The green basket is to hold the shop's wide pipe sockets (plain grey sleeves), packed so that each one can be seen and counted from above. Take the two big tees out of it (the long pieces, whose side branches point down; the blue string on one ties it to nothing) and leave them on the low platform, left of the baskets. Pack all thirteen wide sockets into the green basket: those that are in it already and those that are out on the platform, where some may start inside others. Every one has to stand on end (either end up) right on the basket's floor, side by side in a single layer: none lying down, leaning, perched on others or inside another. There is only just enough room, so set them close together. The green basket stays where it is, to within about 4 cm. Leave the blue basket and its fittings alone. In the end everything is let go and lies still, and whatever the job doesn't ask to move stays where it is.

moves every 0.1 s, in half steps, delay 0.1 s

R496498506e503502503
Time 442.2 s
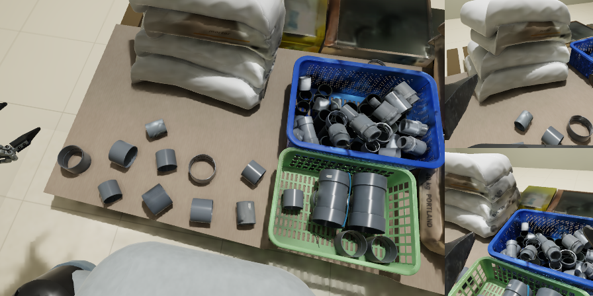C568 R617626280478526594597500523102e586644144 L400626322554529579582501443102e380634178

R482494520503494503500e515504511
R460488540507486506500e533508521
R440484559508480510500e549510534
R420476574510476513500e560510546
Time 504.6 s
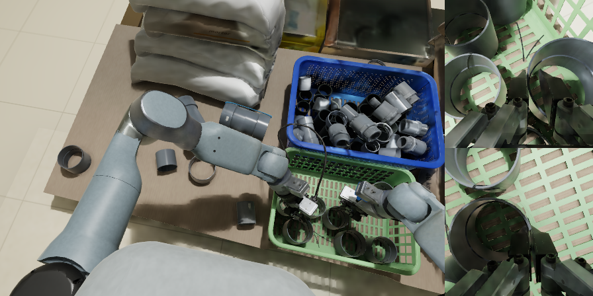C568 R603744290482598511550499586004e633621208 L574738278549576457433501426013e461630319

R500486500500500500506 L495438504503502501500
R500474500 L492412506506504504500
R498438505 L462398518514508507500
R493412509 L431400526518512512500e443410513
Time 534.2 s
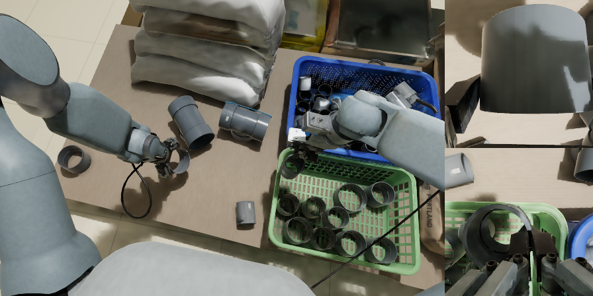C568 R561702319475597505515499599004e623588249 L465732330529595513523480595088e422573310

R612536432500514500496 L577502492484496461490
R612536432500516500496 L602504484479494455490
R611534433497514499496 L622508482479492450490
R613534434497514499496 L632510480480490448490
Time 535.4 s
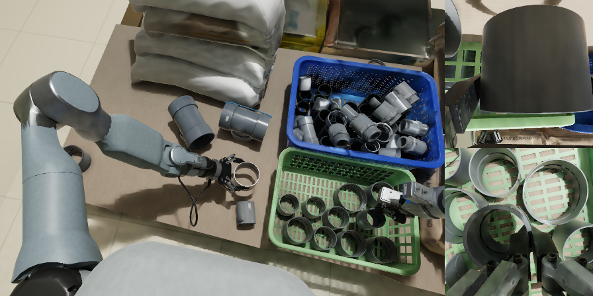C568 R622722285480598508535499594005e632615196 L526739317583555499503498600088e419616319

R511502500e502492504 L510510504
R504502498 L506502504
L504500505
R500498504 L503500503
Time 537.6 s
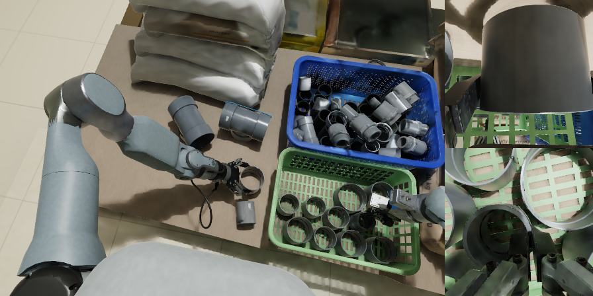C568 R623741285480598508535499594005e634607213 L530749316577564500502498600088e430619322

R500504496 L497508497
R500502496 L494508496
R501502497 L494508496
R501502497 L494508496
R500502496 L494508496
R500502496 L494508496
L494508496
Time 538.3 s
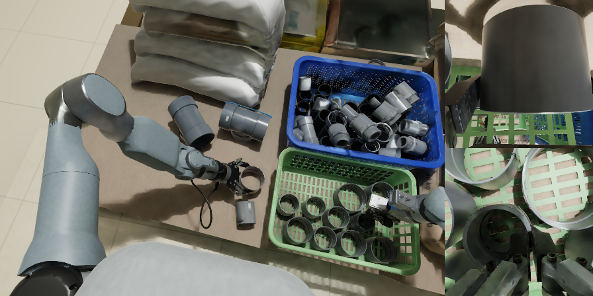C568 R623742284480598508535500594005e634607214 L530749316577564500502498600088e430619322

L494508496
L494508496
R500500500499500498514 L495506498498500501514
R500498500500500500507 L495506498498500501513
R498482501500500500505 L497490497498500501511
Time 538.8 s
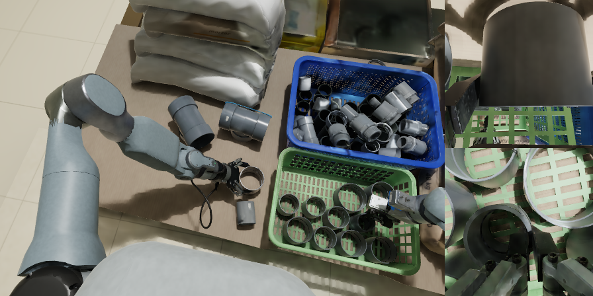C568 R623742284480598508535500594009e634608213 L530749316577564499502498600093e430619322

R500470500 L499472498
R492452508 L502446499e496450502
R485440511 L502430499e491436499
R445442523 L476440505502498499500
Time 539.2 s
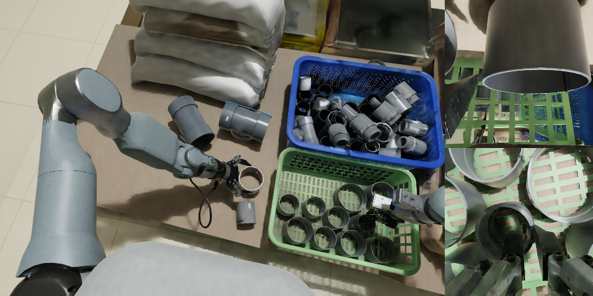C568 R623735283481598506535501594012e634609208 L529743316576565499502499600100e428614322

R409450531 L447460509500494500500
R374454535501496502506 L403470516498486501500
R361456536501496502507 L383462520499480498500
R357458536503492501509e503478559 L368460522500474500500
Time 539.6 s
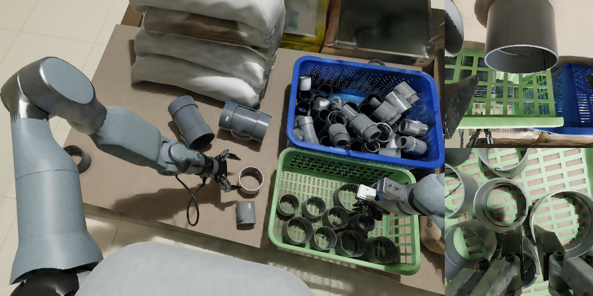C568 R605726289480598507537500593015e633608208 L516735320576565505495498600100e418604318

R356464529501488502506e500478574 L371460519498472501500
R353466531502478504507 L374458520499472498500
R354466530502470504505 L371456523499472498500e380466413
R358468529499464503505 L369458524499472498500e382468399
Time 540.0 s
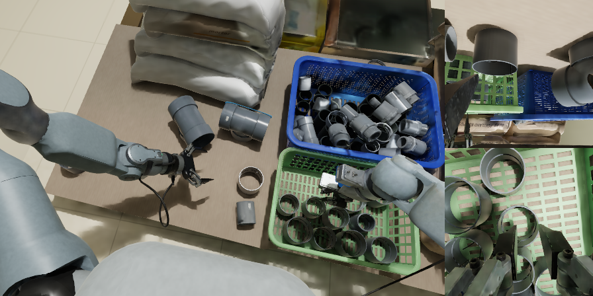C568 R573718296477597506525500597025e632601228 L485727325572566521473498596100e394595304

R361468530501462502500 L374458526501474497500
R360482532502462499500 L380460524501482497500
R357496531499462498500 L383462525501490497500
R376534525498466496500 L399468527
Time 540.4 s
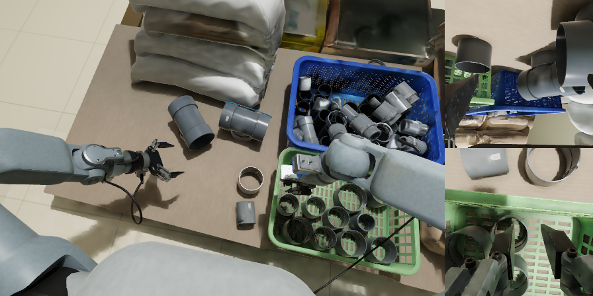C568 R544714302477597499498500600027e623597253 L461720329570565530461500592100e376589286

R400564526500474496500 L414476527e470482443
R440580512499484498500e432524593 L445484519e476494458
R468580507499490498500e449524565 L465492515
R498562501 L485496506
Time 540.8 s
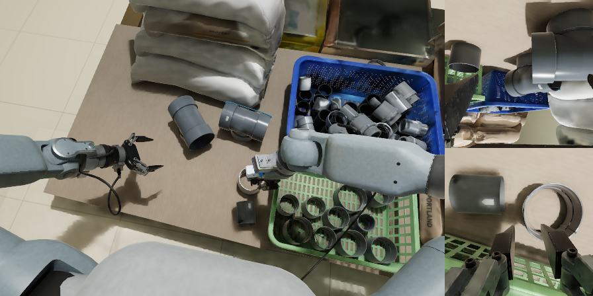C568 R530725306478597497484499599027e611599273 L449717332570565531460499592100e372586278

R499542498 L497496503
R501520502 L503496501
R500508500e492494508 L504496500e490506487
Re493490505 L504496500e491506489
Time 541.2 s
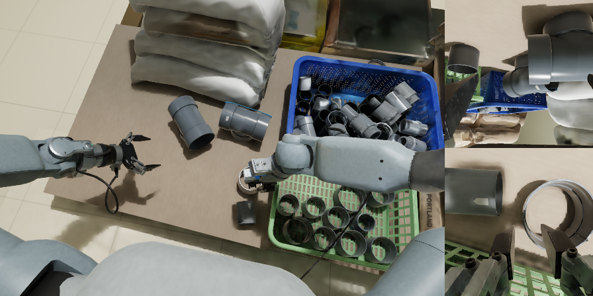C568 R530732306479598496484500599027e608603277 L447717333569565531460498592100e371585277

L505494502
L503496503
L503496501
hold
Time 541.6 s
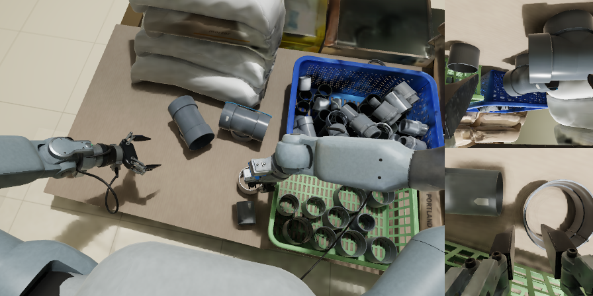C568 R530732306479598496483500599027e607602278 L448717333570565531460498592100e370586276

hold
hold
hold
R501510497
R503518497501500502500
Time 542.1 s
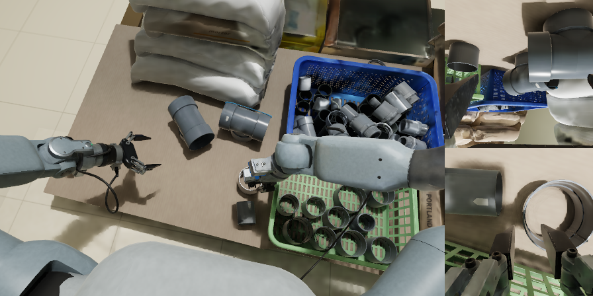C568 R530733307479598497484500599027e607603278 L448717333570564531460498592100e370586276

R499538492
R497552493
R492550492e477520523
R492542492e475512523
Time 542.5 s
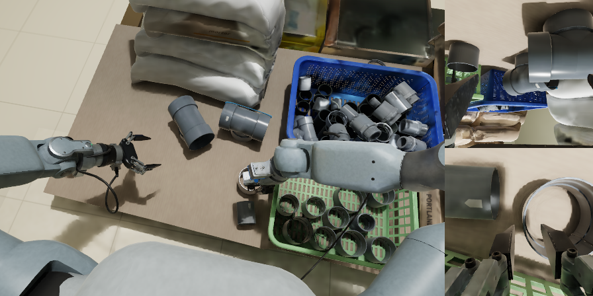C568 R529740306478598497484499599027e606606279 L448717333570564531460498592100e370586276

R496528495500500500493
R500518496500500500493
R498508496500500500474
R498506496500500500478
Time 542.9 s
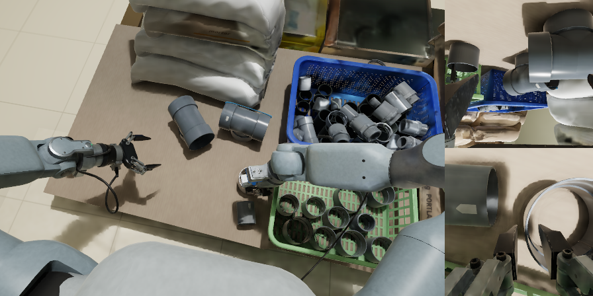C568 R529744306478598497484499599013e603608282 L448717333570564531460498592100e370586276

R498504496500500500488e489490509
R498502496e489490509
R500502496
R500502496
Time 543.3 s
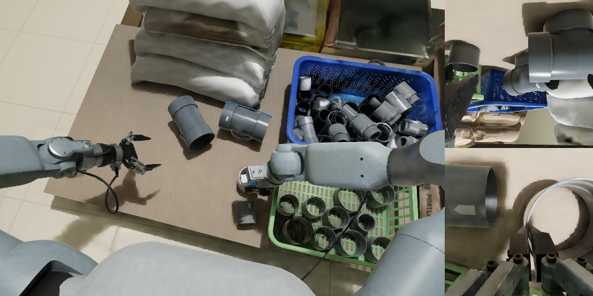C568 R529745306479598498484499599004e602606283 L448717333570564531460498592100e370586276

R500502496
R500502496
R500502496
R500502496
R500492496 L507490497
R500480496 L517480493
R501448497 L554486478496492506500
R500424500 L586496462492484512500
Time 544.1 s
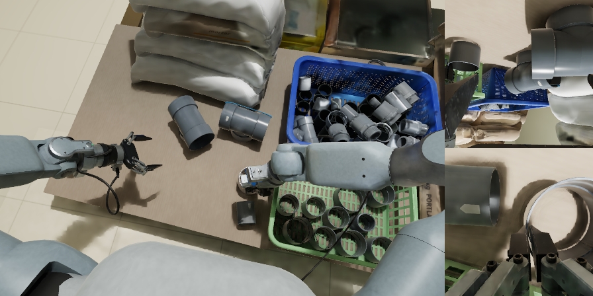C568 R529742305479598497484499599004e602604282 L450715332568566532458498591100e371585277

R504388505500502500497e515414468 L621506441480472519496
R510366502500504500497e517398452 L627518436469460526500
R530360505504506498497 L625514435467466525495
R545364499502508499497 L608514442466470523500
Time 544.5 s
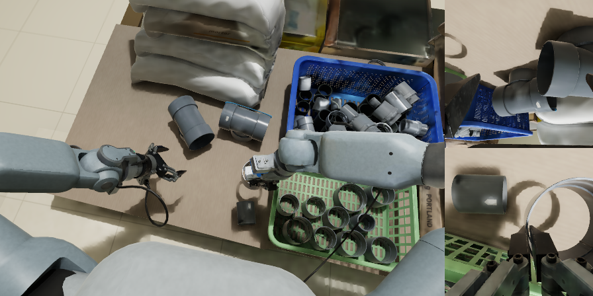C568 R531720305479598497486500599004e606589274 L468719324546581536436503576097e379585287

R572394496502508499497 L582514462469472519495
R594422498502508499497e542444398 L568512472469476515500
R604468489500510500497e539472412 L556512483469474515493
R603496492500508500497 L556512490468474516495
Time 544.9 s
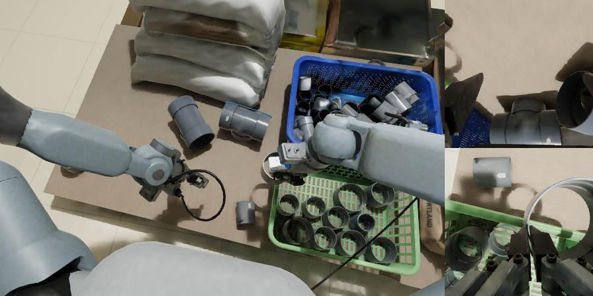C568 R546701304480598499492500600004e615576256 L482722314526594521419509559092e399587306

R603518488498508501497 L567516485459470517500
R605524493500510500497 L577520483450466516500
R611532491498510501497 L588524483446466511500e590556545
R615538491499508503497e539544438 L585528486446464510500e578572537
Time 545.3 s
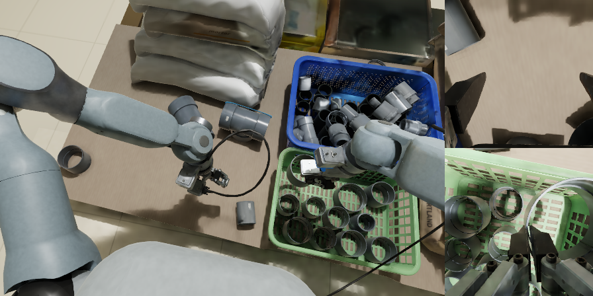C568 R567705302479598499496500600004e622578243 L495725306512599491407515535089e418591316

R614556492501508502497e536552451 L587532481446466505500
R605572491499508503497 L587534481446470501500
R573576489 L577538483456476499500
R550574495 L568542487466480497500
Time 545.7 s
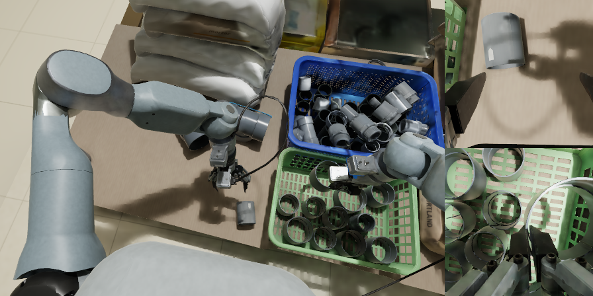C568 R588716301478597500500500600004e627586236 L511730300515588455402520507089e432606322

R521554493 L547534489480488498500e522576502
R509538496 L527530497491494499500e506558500
R500516500 L518514501
R500504500e503510497 L507504501
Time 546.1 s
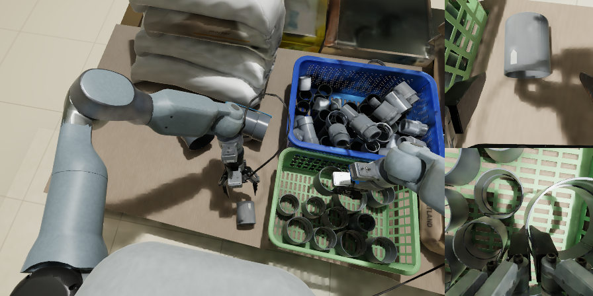C568 R592726300478598500501501600004e628590239 L519736298519581445402521497089e437619323

Re504508494 L504498500
L504500500
hold
hold
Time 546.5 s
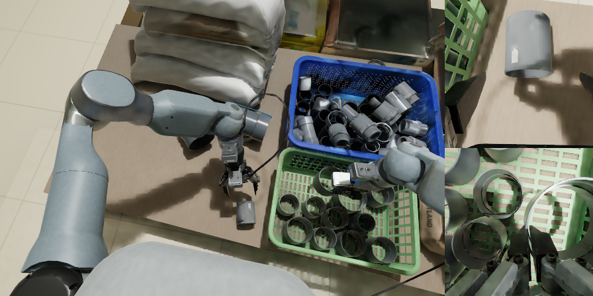C568 R592726300478598500501500600004e628591239 L519737298520581445402521497089e437620322

hold
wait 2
R501514502501500497497 L503510492
R502528504 L505520487502502499500
R499550503 L510540472
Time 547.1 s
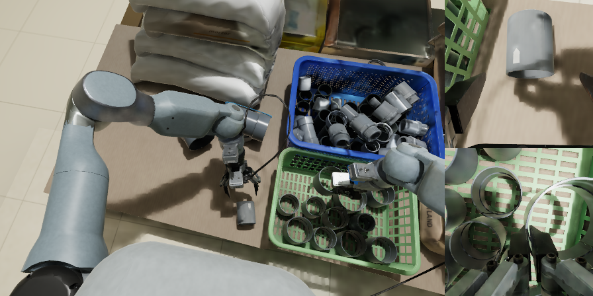C568 R592728300479598500501500600004e628592240 L520738297520581445402522497089e438621322

R500566504 L514554460
R499564498 L509554459
R501552497 L506546467
R500534500 L503532481
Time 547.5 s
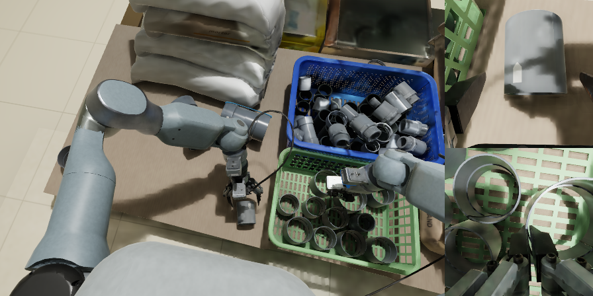C568 R593740301479598500501500600004e627597247 L523748290520582446402522498089e441627322

R498522501 L501520487
R496510502 L499510498500500500464
R497502503e503506497 L500506500500500500464
R497498503e504504494 L498504501500500500474
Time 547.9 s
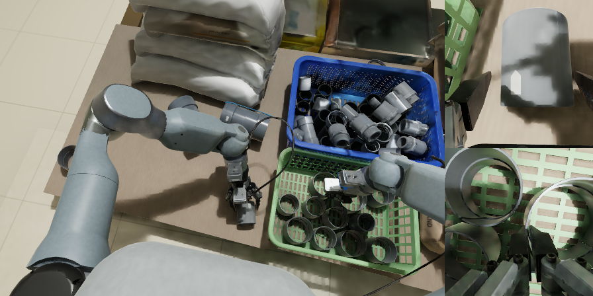C568 R593743300479598500501500600004e626599249 L524750288520581445402522498072e443629321

L497502499500500500490e507492501
L497502499500500500490e507492501
L497504499501500502490
hold
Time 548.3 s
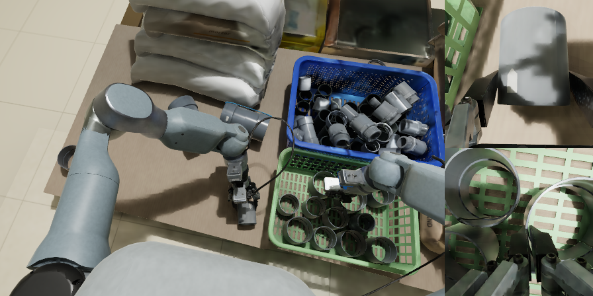C568 R593743301479598500501500600004e627599248 L524750288520581445403522498064e443629321

hold
L497502499
L497502499
R500500500500500500514 L496488500
R500500500500500500508 L496474500
R500484500500500500505 L503440512516510502490
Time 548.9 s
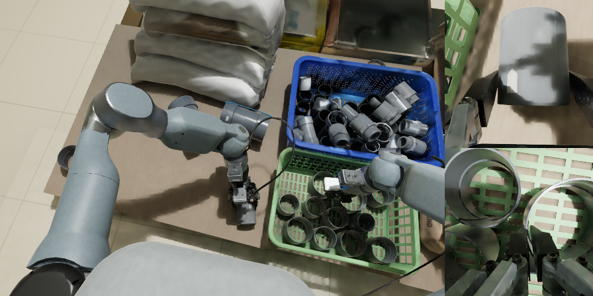C568 R593743301479598500501500600009e627599248 L523749288519582446402521498064e444626322

R500470500 L509414527531520502490
R507454501 L521408545545532499490
R514446498 L522420558552538500490
R545434494502500499505 L524440564556540494490e509442496
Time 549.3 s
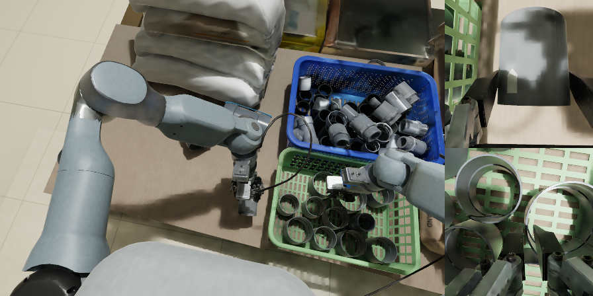C568 R593736300479598500501500600011e628597243 L524736296510593466403517518064e445611323

R573428489502500499505 L525454565558540489490e492466497
R584430489502502495507 L519468546550534486490
R581434492502502490500e513500421 L518474534547534483490
R561446496502502488512e509504438 L513482538545534479490e468496500
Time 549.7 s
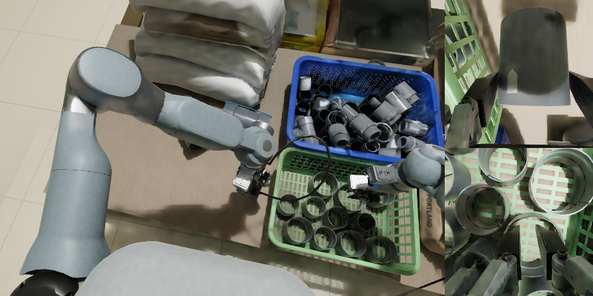C568 R607723297481598500500500600017e630593230 L529728310514599504413510549064e445603322

R545458499502502488510 L509486544547532476490e455510501
R557446496502500484507 L514492548546532470490
R575436488502500480500 L515498546545536466490
R572436492502500484500 L505520550541532463490e446542501
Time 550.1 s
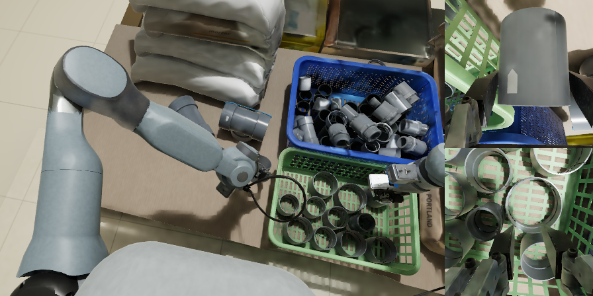C568 R619713295492600500500500600028e632593219 L534725323538586533430504571064e439603322

R562444492502500488500 L504538550539532462490e451564501
R548464495502502495500 L495560535528524469490
R530480499 L490568528522518476490
R516492498 L493556514515512483490
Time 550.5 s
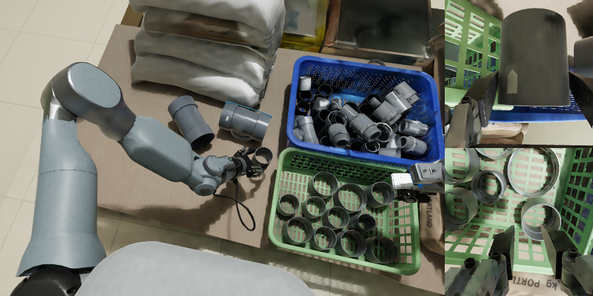C568 R630703294499600501500499600028e632595211 L537731332567562541448500585064e431614322

R508496499 L489544511508506492490
L496520506
L498506505
hold
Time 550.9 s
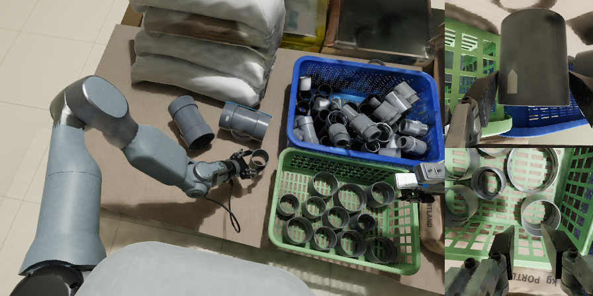C568 R631703294499600501500499600028e632595210 L536738333572556541452498588064e431622322

L502498504
L501498502
L501498502
L501498502
hold
L499508498499500503490
L498520496496500506490
L498532496
L500536500
L500528500
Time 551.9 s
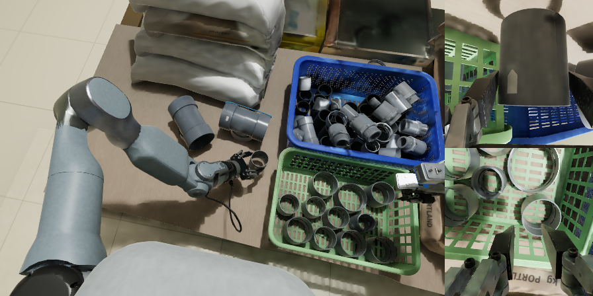C568 R631703293499600501501499600028e632595210 L536742333571558540452498588064e432623322

L499520498
L499510498
L499506498
hold
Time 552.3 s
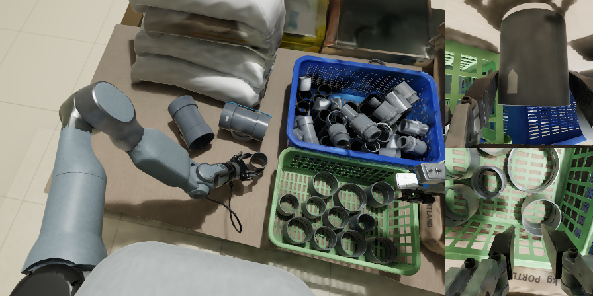C568 R631703293499600501501499600028e632595210 L536745333571558540452498588064e433626321

hold
R488500507 L499500498500502500514
R475502513 L499500498500502500513
R442502526 L498486501500500500510
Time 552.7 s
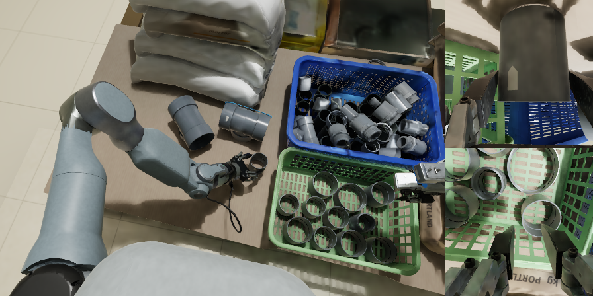C568 R630703294499600501501499600028e632594212 L536746332571558539453499588069e433625321

R416502537 L499472503
R388504549 L498446501
R374506552 L499426498
R366506553499488507500 L480432498499492503500
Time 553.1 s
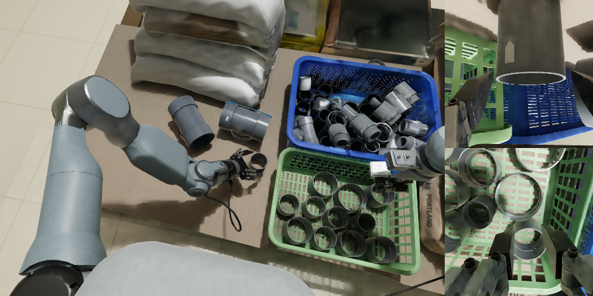C568 R613703303499600501503499600028e630587224 L535739333571558540452498588075e431620322

R366508553498484516500 L455450495496484506500
R379508552498482520500e483510579 L411470489488470514493
R391506551498480520500e484518572 L382478488484460518493
R417504539499482518500 L371486482480450519487
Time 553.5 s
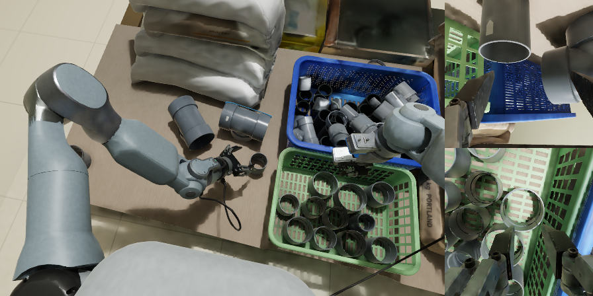C568 R588704313488599499492500600028e625585241 L521730334558565548438498578072e423611320

R436504529499484513500 L369490483475444519490
R424508536498482510500 L380492483470442517488
R398510547499476507500 L385492489471440514492
R379514557502472499500 L397492493472442510491
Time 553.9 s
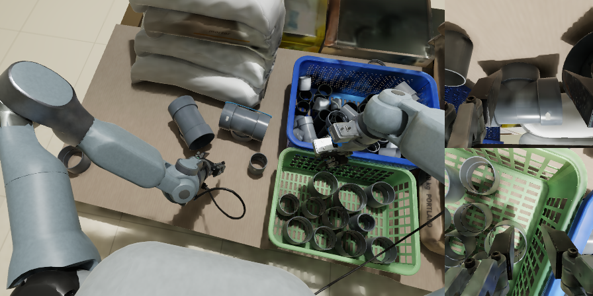C568 R570705321479598495476500597028e618586257 L491730331521583552409498540056e409607316

R374522557503472492500 L397496493469440509494
R371534555506472482500e407518616 L400496498468440502493
R375544554508474477500e397526612 L402496504470438500495
R387562545508478482500 L398498505468436496493
